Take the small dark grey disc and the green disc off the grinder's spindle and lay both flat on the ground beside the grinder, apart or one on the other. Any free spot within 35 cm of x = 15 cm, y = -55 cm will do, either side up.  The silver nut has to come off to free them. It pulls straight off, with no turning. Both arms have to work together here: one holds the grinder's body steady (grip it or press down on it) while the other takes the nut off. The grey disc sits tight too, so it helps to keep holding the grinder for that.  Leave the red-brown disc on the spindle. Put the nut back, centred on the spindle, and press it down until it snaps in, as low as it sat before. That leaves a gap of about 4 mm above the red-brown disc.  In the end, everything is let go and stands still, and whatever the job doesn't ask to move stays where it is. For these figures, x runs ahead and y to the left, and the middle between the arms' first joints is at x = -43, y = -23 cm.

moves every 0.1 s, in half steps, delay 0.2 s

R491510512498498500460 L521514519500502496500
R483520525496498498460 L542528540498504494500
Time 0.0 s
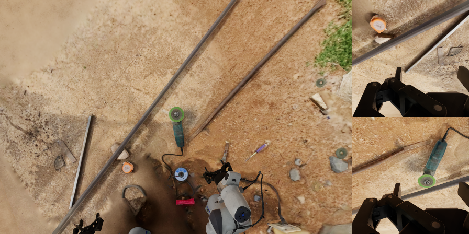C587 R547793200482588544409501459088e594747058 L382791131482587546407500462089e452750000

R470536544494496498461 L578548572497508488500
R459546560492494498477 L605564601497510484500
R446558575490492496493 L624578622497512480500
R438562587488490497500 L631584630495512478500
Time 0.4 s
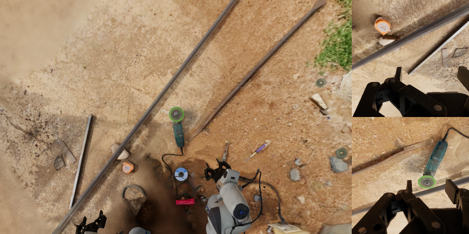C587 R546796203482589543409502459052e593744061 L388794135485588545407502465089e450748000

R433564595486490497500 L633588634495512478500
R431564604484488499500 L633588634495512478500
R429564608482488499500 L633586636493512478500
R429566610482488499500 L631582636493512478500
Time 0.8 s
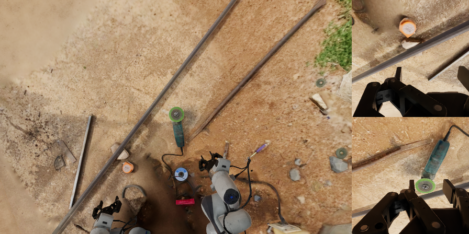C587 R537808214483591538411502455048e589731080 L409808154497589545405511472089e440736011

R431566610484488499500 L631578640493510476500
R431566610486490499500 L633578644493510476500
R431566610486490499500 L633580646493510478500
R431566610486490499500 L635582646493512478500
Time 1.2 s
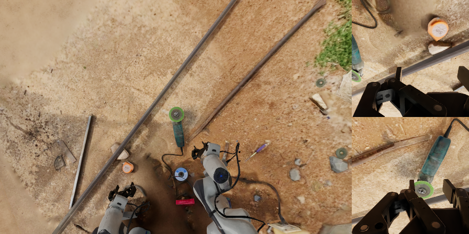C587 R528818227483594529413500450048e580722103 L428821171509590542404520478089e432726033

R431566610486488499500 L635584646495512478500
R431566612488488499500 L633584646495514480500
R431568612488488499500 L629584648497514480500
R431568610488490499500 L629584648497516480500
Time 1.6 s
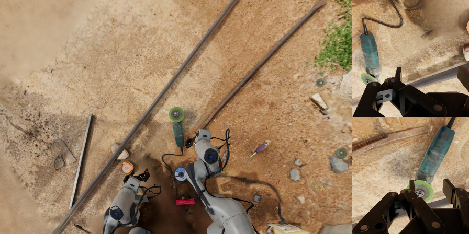C587 R520828238483596523415498447048e570721121 L445831187519590539406528481089e431723057

R431568608486490499500 L632584650497516480500
R431566606486490499500 L634584650499514480500
R433560599486490499500 L636584650499514480500
R435556593488490499500 L637584647499514480500
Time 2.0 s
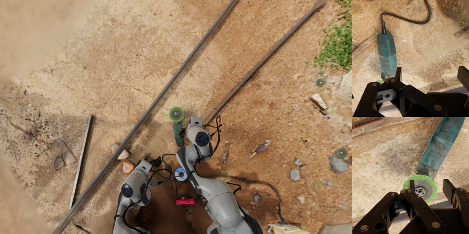C587 R511840254484597516418496443048e557727142 L466846207532589534408537488089e436730086

R440548581488490499500 L627576638499514480500
R446542573490490500500 L618570628497514480500
R457530560492492502500 L597554607499512482500
R465522552492494504500 L581540590499510484500
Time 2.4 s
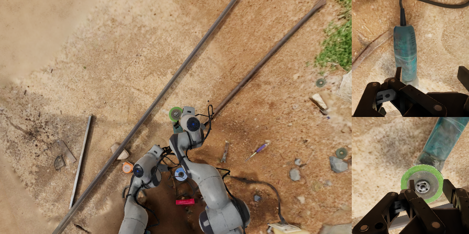C587 R504848263486598511420495441048e549734154 L482857222539587531410543492089e440741105

R476510535494496504500 L555520561501506488500
R483500523494496504500 L536504538502506492500
R489494513496496504500 L523494521502504494500
R490490506496498506500 L517488511502504496500
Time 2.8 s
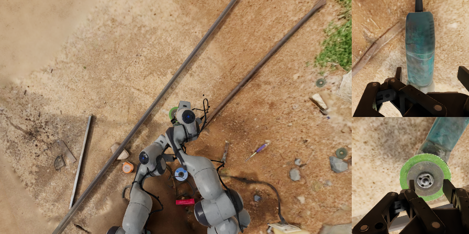C587 R500853270487599508421495439048e544740161 L492864233545585528413548494089e442752116

R492490504496498506500 L512488507
R492492504496498506500 L512490505
R492492504496498506500 L512492505
R492492504498498506500 L512492503
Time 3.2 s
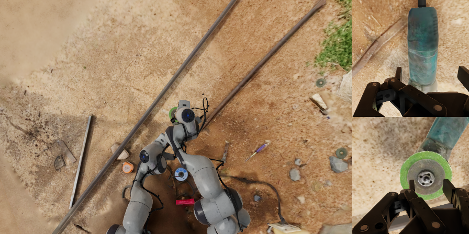C587 R500852270487599508421494439048e544741162 L493864235546584529413549495089e442754117

R492492504498498504500 L512492503
R492492504498498504500 L512492503
R492492504498498504500 L512492503
R492492504498498504500 L512492503
R492492504498498504500 L510492506
R492494502496498504500 L508496504
R496496502 L504498504
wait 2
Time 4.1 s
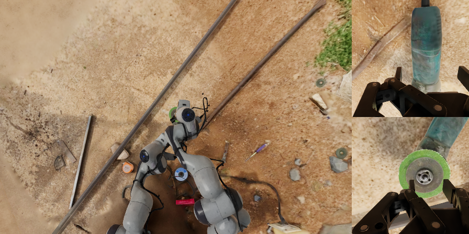C587 R499851270486599507421493439048e544741162 L494863235547584528413550496089e442754117

R498504502
R498504502
hold
hold
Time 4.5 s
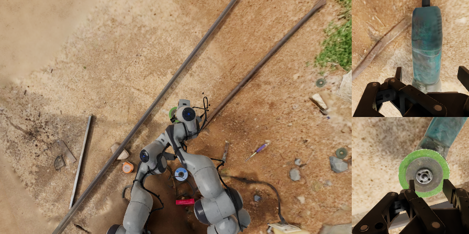C587 R499851271485599506422492439048e544741162 L494863235547584528414550496089e442754117

hold
hold
hold
hold
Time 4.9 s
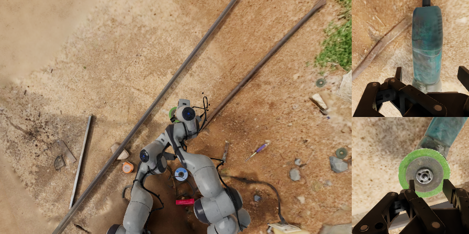C587 R499852271485599506422492438048e544742163 L494863236547583528414550496089e443754118

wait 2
R498516498 L504520506
R496534500 L509542514
R494548500500502502500 L515554517500502500500
R494558504 L519558523
R496550508 L523554525
R496540508 L525548527
R496528508 L525542525
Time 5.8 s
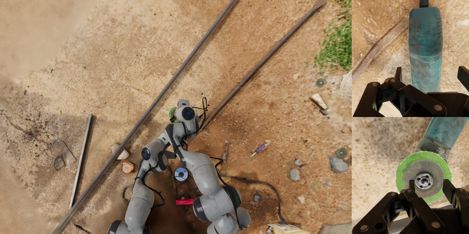C587 R498857270484599504421490439048e543744164 L496870236548584526414550496089e444759121

R496520508 L523538525
R496512508 L515524521
R496508508 L507512518
R498504508 L501502514
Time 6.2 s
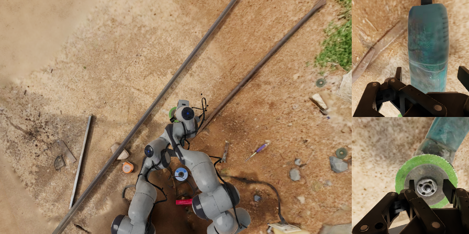C587 R498862270484599504421490439048e542745166 L500877238548584526414551497089e445765124

R498504508 L496496510
R498504506 L496496506
R500502504 L496498504
R500502504
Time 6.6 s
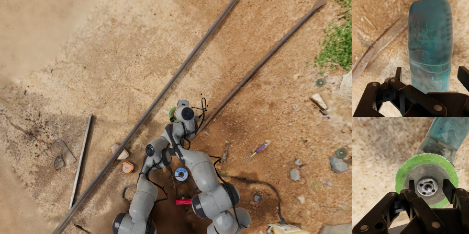C587 R497862271484599505421491439048e542746166 L501878240548583527414551497089e446767125

R500502504
R500502504
R500502504
hold
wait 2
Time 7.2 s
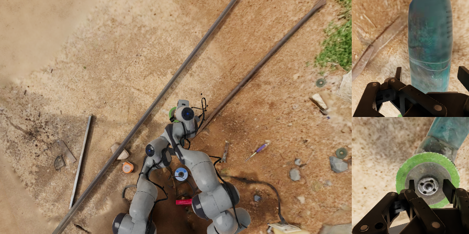C587 R497862271484599506421491439048e542746166 L500878241548583528414551497089e446767125

L500502496
L500502496
L500502496
R500502498500500500460 L498502496498500500460
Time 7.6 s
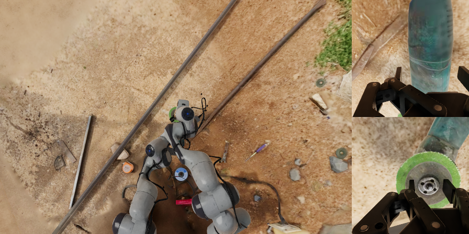C587 R497863272484599506421491439048e542746166 L501878241548583528414551497089e446767125

R500502498500500500460 L498500496498500500460
R500502498500500500460 L498500496498500500460
R510504496500500498467 L498500496498500500460
R510504496500500498467 L502498498500500500460
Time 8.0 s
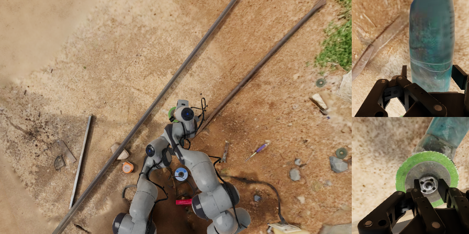C587 R496862272483598506421491439033e542746166 L500878241548583528414551497064e446767125

R510504496500500498467 L502498498500500500460
R510504496 L502498498500500500460
R510504496
R510504496
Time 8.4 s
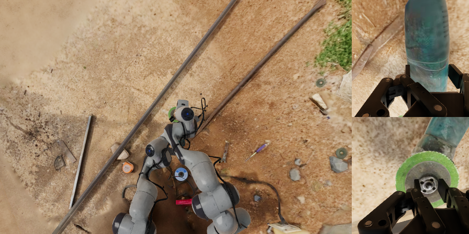C587 R496862272483598506421491439033e542746166 L500878241548583528414551497064e446767125

R510504496
R508504496
R508504496
R508504496
R508504496
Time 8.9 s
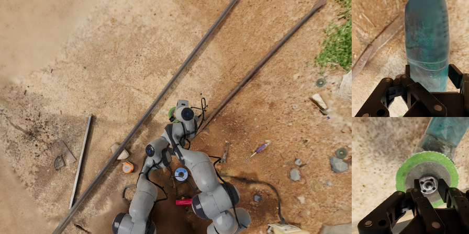C587 R496862272483598506421491439033e542746166 L500878241548583528414551497064e446767125

R508504496
R508504496
R508504496
R512484495 L500504498
R516464493 L500510498
R518444493 L500510498
R522424491 L500510498
R534410492 L500510498
R544396492 L500510498
R572406498498500494490 L498512498
R596434501496500490490 L498512498
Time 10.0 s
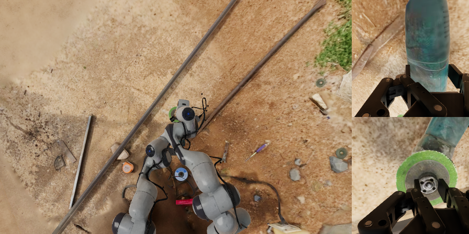C587 R498859272483598507421491439033e543744165 L501878241548583529414551497064e446767125

R622468504493498488490 L498506498
R637488509493498486490 L498502498
R641506513493498484490
R637516515493498484490
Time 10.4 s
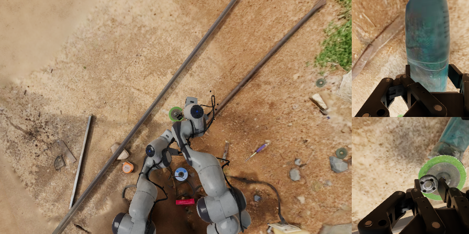C587 R512851274486599506421492440033e548741163 L501878241548583529414551497064e446767125

R609540513493498484490
R583564512491498484490
R547590510493498484490
R521604511495498484490
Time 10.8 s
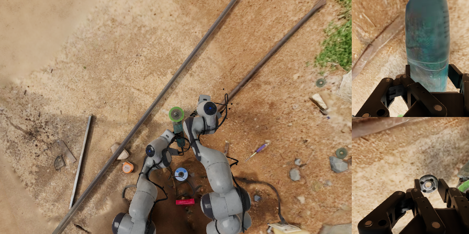C587 R533856277491600504420495440033e552742166 L501878241548583529414551497064e446767125

R505600516497498486490
R497588516497498488490
R491558518500498490490
R487534523500498492490
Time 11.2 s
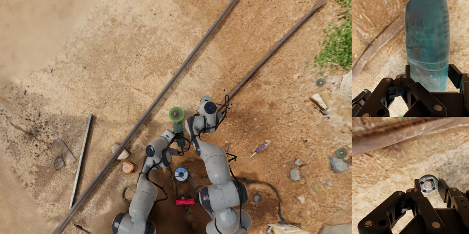C587 R538872275496600500420497440033e551748172 L501878241548583529414551497064e446767125

R487516523502500494490
R487508523
R487510523
R487512521
